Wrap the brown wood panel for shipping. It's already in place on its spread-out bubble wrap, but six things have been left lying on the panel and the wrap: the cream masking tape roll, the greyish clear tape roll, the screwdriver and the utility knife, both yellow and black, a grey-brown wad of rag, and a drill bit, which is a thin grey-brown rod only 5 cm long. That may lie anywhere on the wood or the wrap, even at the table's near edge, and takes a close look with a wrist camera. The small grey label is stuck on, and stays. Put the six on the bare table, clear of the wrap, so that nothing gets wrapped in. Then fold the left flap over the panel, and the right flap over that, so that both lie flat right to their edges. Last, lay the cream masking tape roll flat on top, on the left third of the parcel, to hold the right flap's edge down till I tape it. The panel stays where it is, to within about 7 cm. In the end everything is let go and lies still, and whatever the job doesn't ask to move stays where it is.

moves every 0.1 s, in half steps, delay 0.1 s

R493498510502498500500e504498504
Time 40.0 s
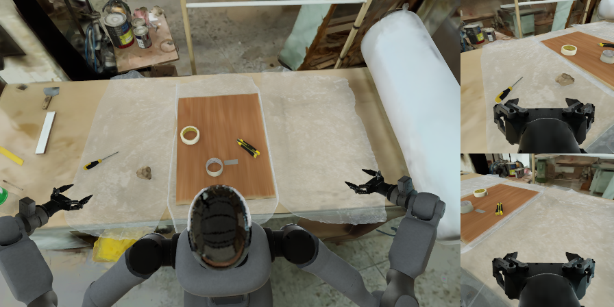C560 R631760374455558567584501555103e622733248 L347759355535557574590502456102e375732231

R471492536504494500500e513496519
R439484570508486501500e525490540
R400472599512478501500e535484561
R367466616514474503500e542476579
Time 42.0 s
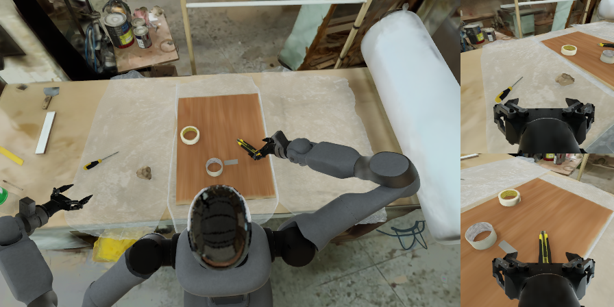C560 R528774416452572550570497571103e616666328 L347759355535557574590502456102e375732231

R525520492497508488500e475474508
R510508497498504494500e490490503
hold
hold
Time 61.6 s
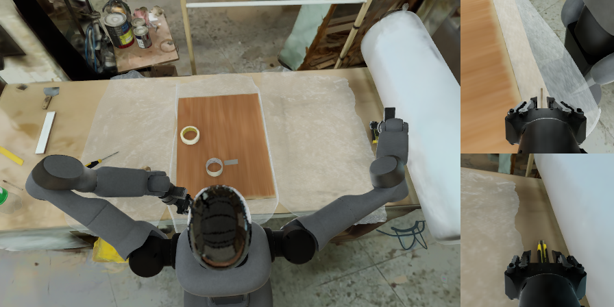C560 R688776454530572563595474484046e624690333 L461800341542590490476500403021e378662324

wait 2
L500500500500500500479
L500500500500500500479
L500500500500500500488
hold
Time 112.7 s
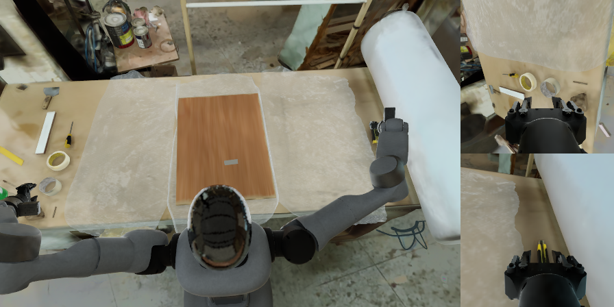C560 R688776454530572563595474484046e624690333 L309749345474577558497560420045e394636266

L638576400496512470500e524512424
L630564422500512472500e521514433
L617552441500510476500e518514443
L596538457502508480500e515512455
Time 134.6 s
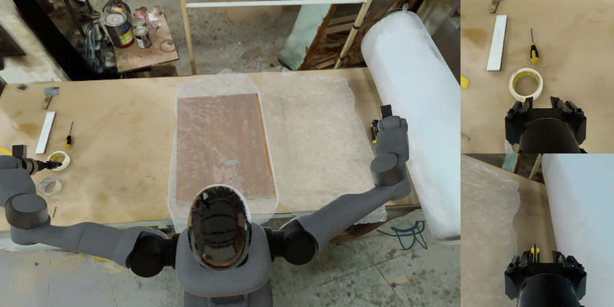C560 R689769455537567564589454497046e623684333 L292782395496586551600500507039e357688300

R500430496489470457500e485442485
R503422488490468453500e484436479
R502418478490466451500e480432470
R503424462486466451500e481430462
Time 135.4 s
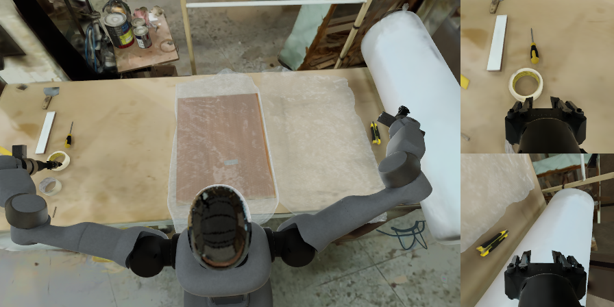C560 R690740442542553574530415544046e615658319 L292782395496586551600500507039e357688300

R502480366476470472500e474440418
R502500344473474480500e475448412
R493514333475476486500e473454406
R486530320474480494500e473464402
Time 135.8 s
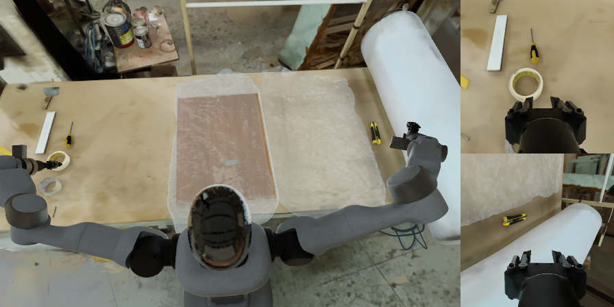C560 R690738413536558573501422562046e610647303 L292782395496586551600500507039e357688300

R470546315476484502500e474472400
R458556316479486506500e474480400
R441566323481486513500e475490404
R430570334483488517500e477498408
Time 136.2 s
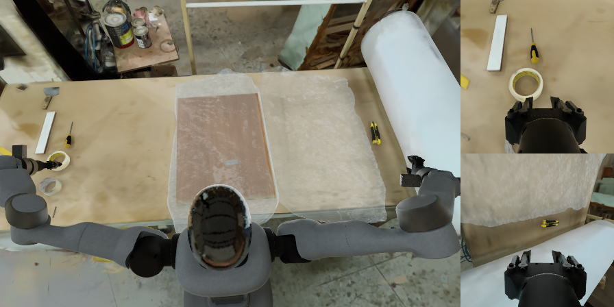C560 R683748375526571565491434575046e605642283 L292782395496586551600500507039e357688300

R423568352487492519500e478502414
R416564371490492521500e480508422
R414558393494492520500e483510433
R422550414497494518500e484512443
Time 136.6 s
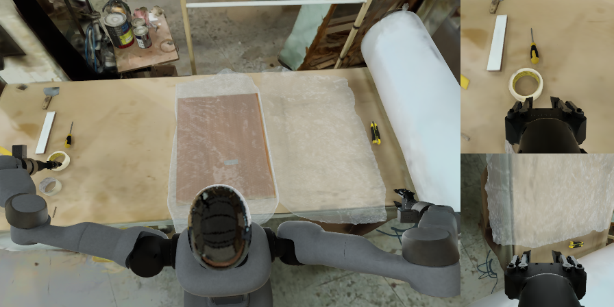C560 R667761346511580559493441581046e601642267 L292782395496586551600500507039e357688300

R431540435497496516500e488512453
R449528456497496512500e490508467
R468514475499498508500e495506482
R489504491e497502492
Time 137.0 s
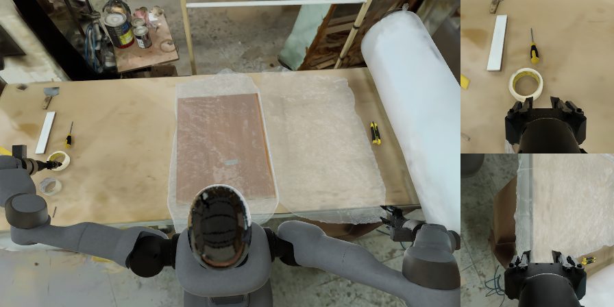C560 R654769334500582557496443582046e599644259 L292782395496586551600500507039e357688300

hold
hold
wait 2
R520520496512500501500
R541542491526500502500
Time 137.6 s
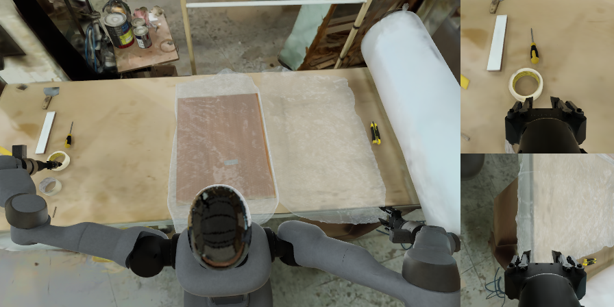C560 R654770333499581559496441581046e600646257 L292782395496586551600500507039e357688300

R541544489524502502500
R543544491526502502500
R547546492534502503500e554586474
R533538490522502504500e540554497
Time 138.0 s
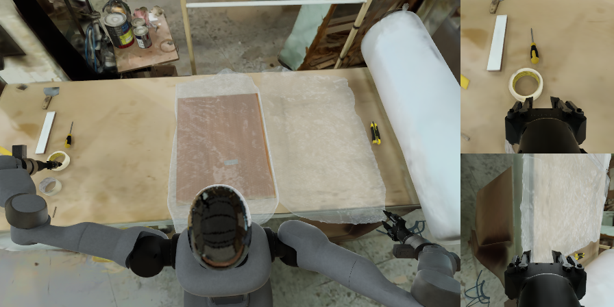C560 R662778332498567574496426567046e608661248 L292782395496586551600500507039e357688300

R531538488520502502500
R535538495532500500500
R531550490536502503500
R531546494536502503500e547598512
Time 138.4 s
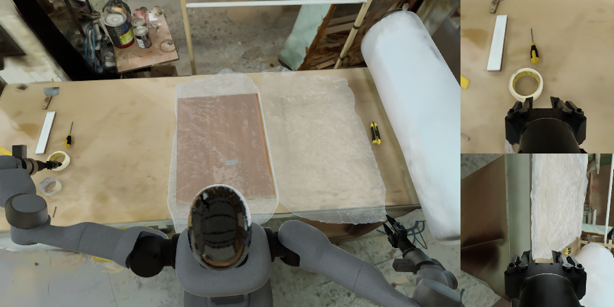C560 R667786330497550587498413550046e617677246 L292782395496586551600500507039e357688300

R523542494536502503500e546594524
R515544493534500503500
R507546519518500501500
R504550546
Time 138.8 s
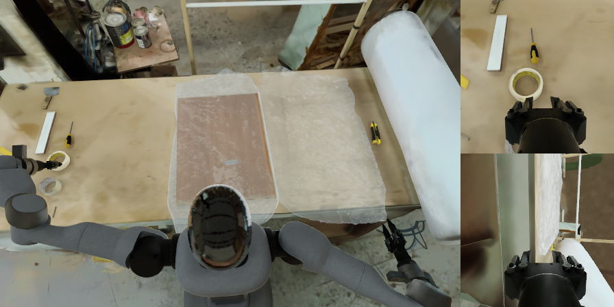C560 R671794330497527596500404527046e625696248 L292782395496586551600500507039e357688300

R499532546
R497512542
R500500548
R495478546
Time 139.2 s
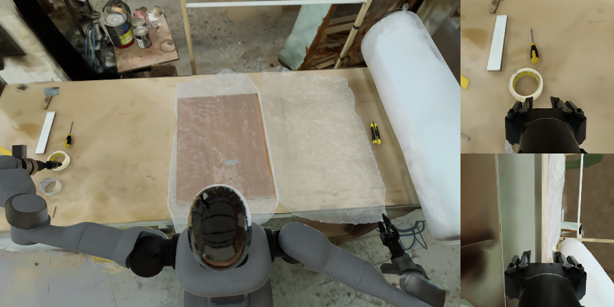C560 R671799339497526596500404526046e627701252 L292782395496586551600500507039e357688300

R494464530e501466510
R501458510505496486500e500470506
R498458506508488473500
R498458506508486469500
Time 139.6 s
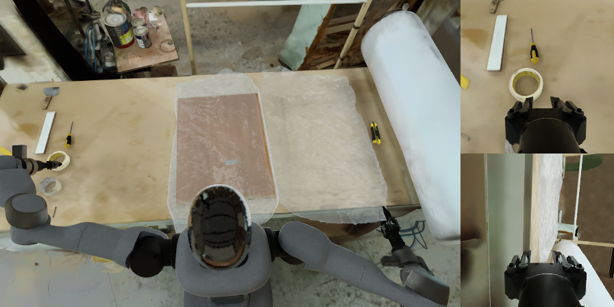C560 R670792344496524597493403523046e628697253 L292782395496586551600500507039e357688300

R504456504509486467500
R504454502508484469500
R504452500506482470500
R500454498504480470500e491494485
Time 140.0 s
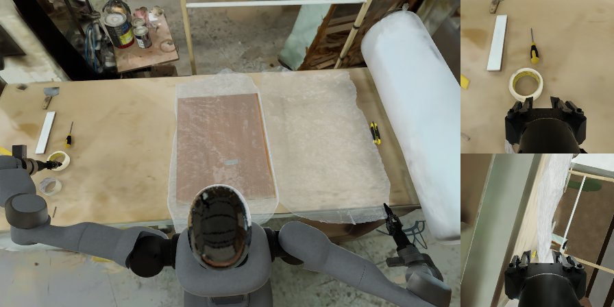C560 R669784345488520597468406515046e627696252 L292782395496586551600500507039e357688300

R496452498502478470500e489492481
R496448500500478470500
R492450499498478472500
R496470500499488484500
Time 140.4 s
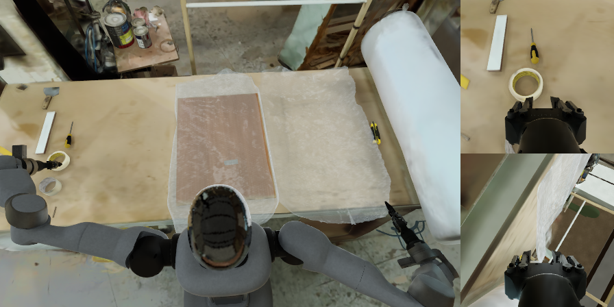C560 R667775345476523594447415507046e625693250 L292782395496586551600500507039e357688300

R504490500e496500494
hold
R504498500
hold
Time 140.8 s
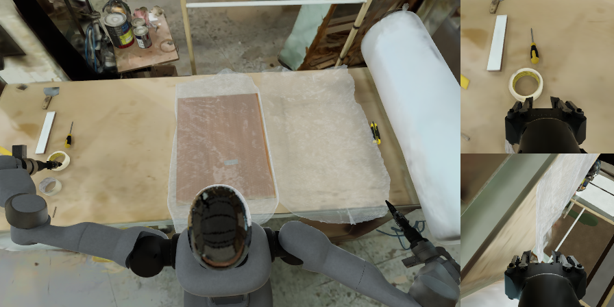C560 R667772345474524593443418505046e624692249 L292782395496586551600500507039e357688300

hold
R492484499495490488500
R482466499492478477500
R476456502492476473500
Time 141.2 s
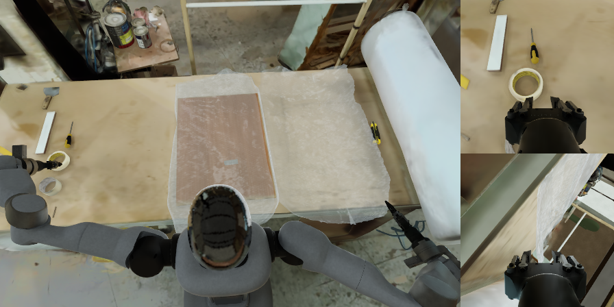C560 R666771344471529591438421505046e624689249 L292782395496586551600500507039e357688300

R472458504490476475500e483462491
R469462508486476477500e481460491
R471460512486478475500
R475472538485482481500
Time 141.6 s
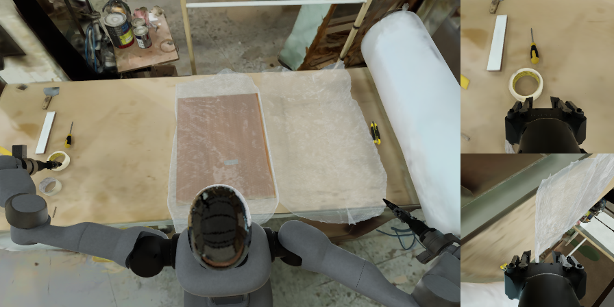C560 R661763344462543582424435499046e621682249 L292782395496586551600500507039e357688300

R481482563487488487500
R481490565489490491500
R485496563494492498493
R493500570498496500493
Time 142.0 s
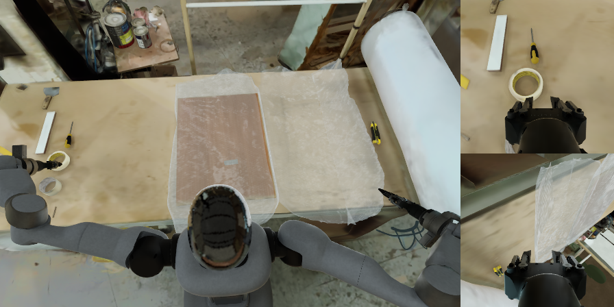C560 R658760355460554575419442499045e621677253 L292782395496586551600500507039e357688300

R496504574500498500495
R498498548
R498500548
R501502562
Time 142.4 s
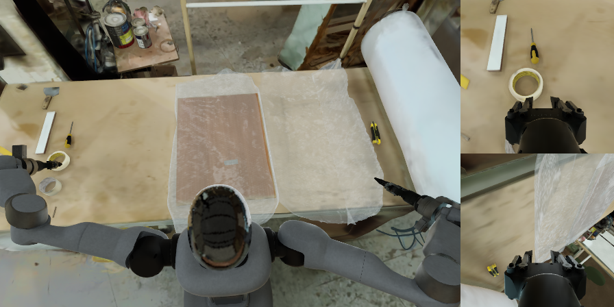C560 R658760367459554574419442498040e625680259 L292782395496586551600500507039e357688300

R494500578
R496500550
R498498548
R501500560500502498500e513508537
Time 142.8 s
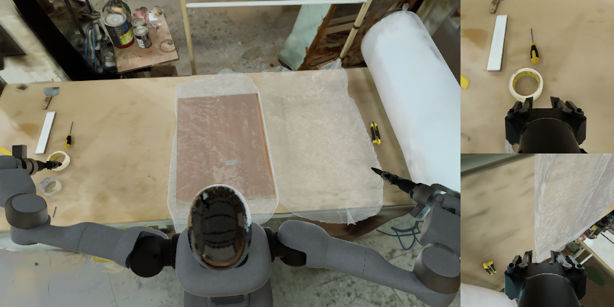C560 R657760379459554574419442498040e629683264 L292782395496586551600500507039e357688300

R494498576e517512543
R494502548
R496500550504500498493
R499500562504504496493
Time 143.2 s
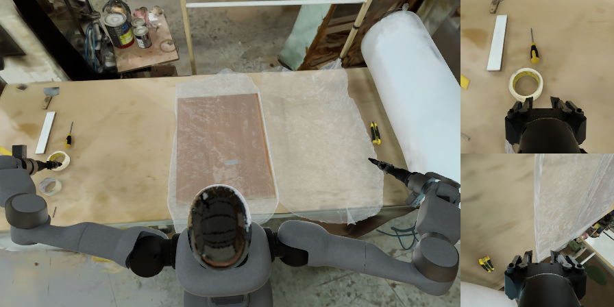C560 R657760391461554574418443498039e632686271 L292782395496586551600500507039e357688300

R490498575506502496495
R490496549
R492496550504500498500e508510527
R499498564504504496500e509516535
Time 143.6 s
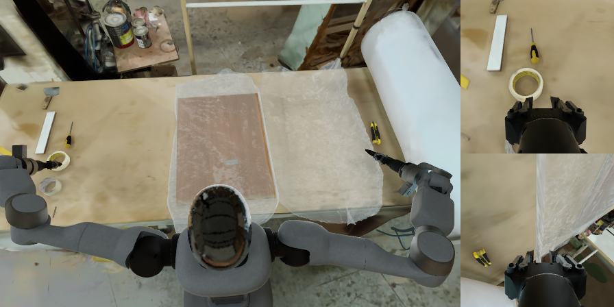C560 R656760402463553577417445498033e634691276 L292782395496586551600500507039e357688300

R490500575504502496500
R492502548
R494498548504502498493
R499500562504504494493
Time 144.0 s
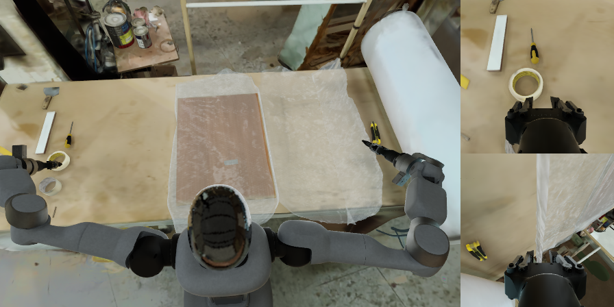C560 R656761414466552579415447498032e636695282 L292782395496586551600500507039e357688300

R489498571506500496500
R492494550
R500494522504502500474
R502496506502502500474
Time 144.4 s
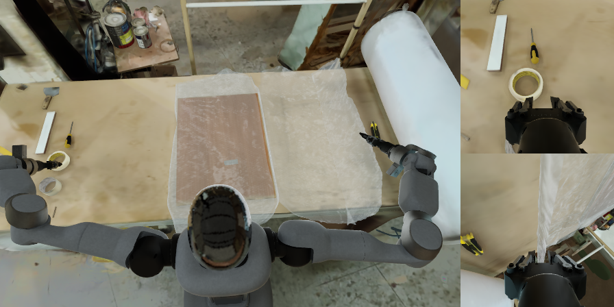C560 R655761425468550580414449498022e637701287 L292782395496586551600500507039e357688300

R498500500500500500485
R498500500500498500492
R498500500500498500492
R498502500500500500492
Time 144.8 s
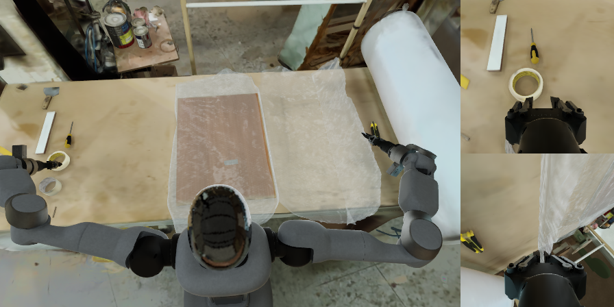C560 R655760425468550581414449498009e637701287 L292782395496586551600500507039e357688300

R490454497500500496492
R480406496500500494492
R488422499
R496474500
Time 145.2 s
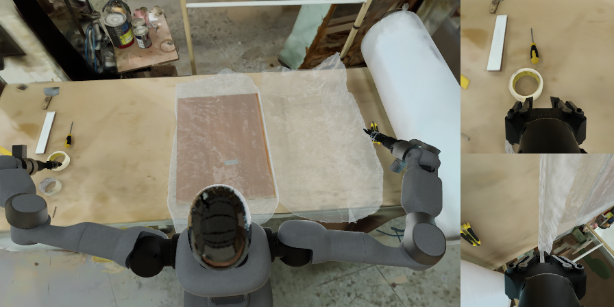C560 R653750425470550581413451498009e636699284 L292782395496586551600500507039e357688300

Re500490502
hold
hold
hold
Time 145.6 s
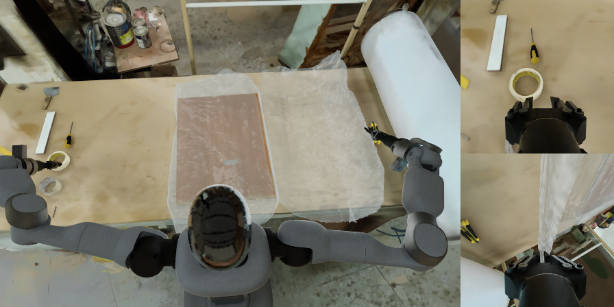C560 R653748425470550581413451498009e636697284 L292782395496586551600500507039e357688300

hold
R488452499502500496492
R476406496502500494492
R468376496504498494492
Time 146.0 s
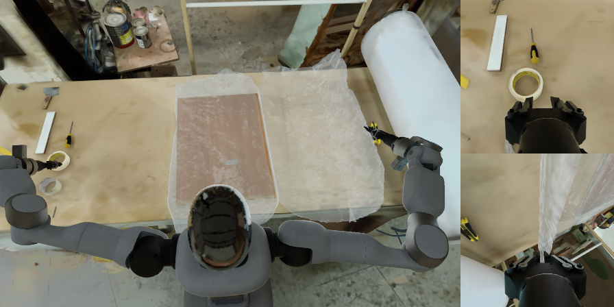C560 R651743425470551581412452498009e636696282 L292782395496586551600500507039e357688300

R464378495504498496492
R456384495e485446481
R450386494504498496492e479424480
R446396494502498494492
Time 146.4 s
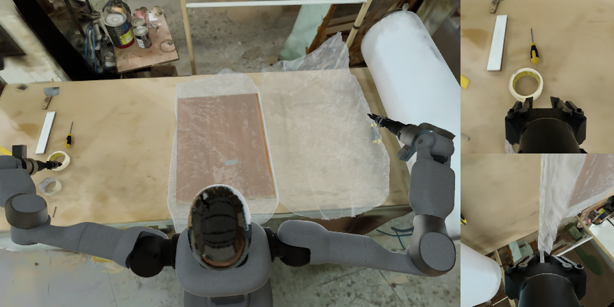C560 R643719423471549582412454496009e634689278 L292782395496586551600500507039e357688300

R436402493
R428406493e461410483
R424412492502498498492e455410483
R418422492
